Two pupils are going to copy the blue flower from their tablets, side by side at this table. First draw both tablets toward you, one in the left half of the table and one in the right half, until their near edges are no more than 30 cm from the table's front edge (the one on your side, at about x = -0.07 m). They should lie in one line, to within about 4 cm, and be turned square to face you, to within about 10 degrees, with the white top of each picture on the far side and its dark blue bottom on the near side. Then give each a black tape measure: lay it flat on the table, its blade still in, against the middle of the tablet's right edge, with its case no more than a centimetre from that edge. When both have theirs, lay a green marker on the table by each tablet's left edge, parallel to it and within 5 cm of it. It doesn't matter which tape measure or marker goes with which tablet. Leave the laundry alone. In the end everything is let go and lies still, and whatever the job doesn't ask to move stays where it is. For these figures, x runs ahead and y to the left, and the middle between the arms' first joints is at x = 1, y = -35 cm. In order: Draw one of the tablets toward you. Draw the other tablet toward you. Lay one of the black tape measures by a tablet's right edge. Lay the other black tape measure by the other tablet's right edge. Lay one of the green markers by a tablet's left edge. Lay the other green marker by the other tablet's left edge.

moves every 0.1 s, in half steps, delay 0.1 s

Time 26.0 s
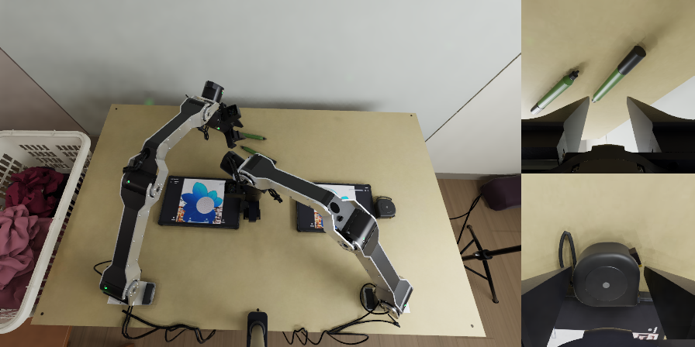C564 R489695319491600500502500400073 L484688384557579523476490596047

R503482499
R506468499
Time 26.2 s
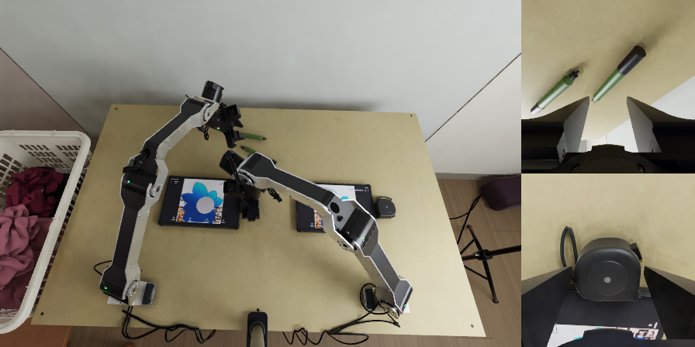C564 R489694319491600499502500400073 L484688384557579523476490596047

R508442510504510505500
R511424521507520511500
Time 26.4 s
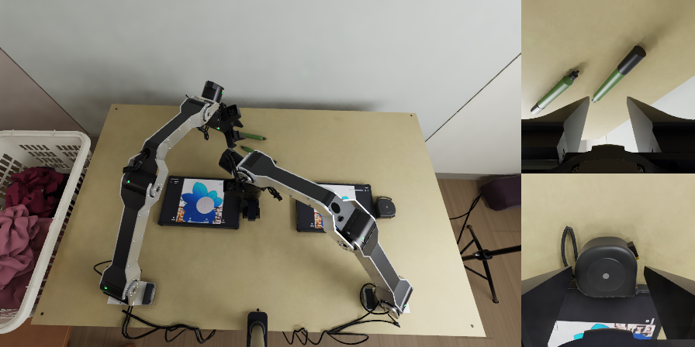C564 R489690319491600500500500400073 L484688384557579523476490596047

R524440541512538526485
R534468559515554537485
